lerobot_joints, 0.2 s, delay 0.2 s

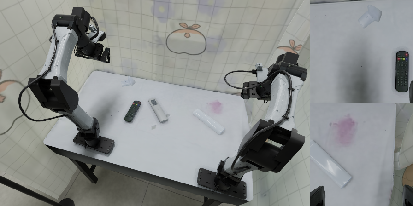R joints -12 79 85 -70 -12 -22, 313 -340 262, 47 11 -88, 23 -97 0, 75. L joints 14 76 99 -85 5 12, 270 358 319, 46 2 -89, 1 -100 -1, 98. Camera -295 -103 812, 61 20 -77, 31 -95 1
{"right_j1.pos": -11.9, "right_j2.pos": 78.7, "right_j3.pos": 85.2, "right_j4.pos": -69.9, "right_j5.pos": -12.1, "right_j6.pos": -22.5, "right_grip.pos": 77, "left_j1.pos": 13.5, "left_j2.pos": 76.5, "left_j3.pos": 98.5, "left_j4.pos": -84.8, "left_j5.pos": 5.3, "left_j6.pos": 11.7, "left_grip.pos": 100}

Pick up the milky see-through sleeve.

{"right_j1.pos": -11.0, "right_j2.pos": 81.4, "right_j3.pos": 74.9, "right_j4.pos": -60.5, "right_j5.pos": -19.9, "right_j6.pos": -34.8, "right_grip.pos": 75, "left_j1.pos": 13.5, "left_j2.pos": 76.5, "left_j3.pos": 98.5, "left_j4.pos": -84.8, "left_j5.pos": 5.3, "left_j6.pos": 11.7, "left_grip.pos": 100}
